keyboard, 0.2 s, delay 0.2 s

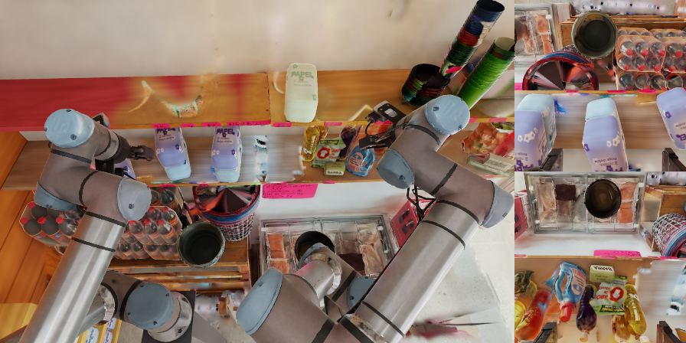R 351 666 546, -3 88 47, -100 -1 -4, 88. L -374 679 522, -1 89 45, -100 0 -1, 88. Camera 1096, -1 82 57, 100 1 0

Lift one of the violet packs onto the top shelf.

R> a8 f7 w7 i1 e1 j1 L> a3 f6 w8 i2 e1
